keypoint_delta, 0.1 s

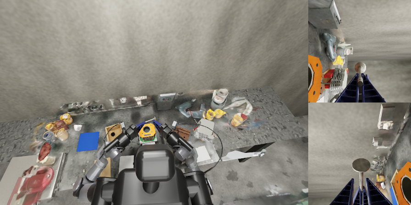R -14 887 533, -63 0 77, 0 100 1, 23. L -83 890 528, 67 0 74, 0 -100 0, 7. Camera 1155, -1 78 62, 100 1 0

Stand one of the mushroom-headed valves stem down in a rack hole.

R493501507500503501500494501 L500500500500507500500493500
